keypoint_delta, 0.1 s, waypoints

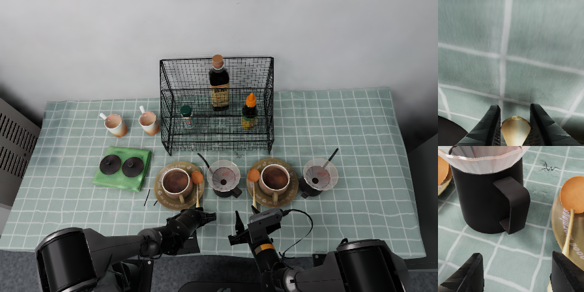R 42 797 163, -27 51 82, 95 0 31, 42. L -106 849 177, 15 88 45, -98 20 -6, 16. Camera 873, -4 90 43, 100 5 0

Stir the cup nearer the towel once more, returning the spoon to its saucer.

R501500501495500497503501500 L501496500514497501482503499
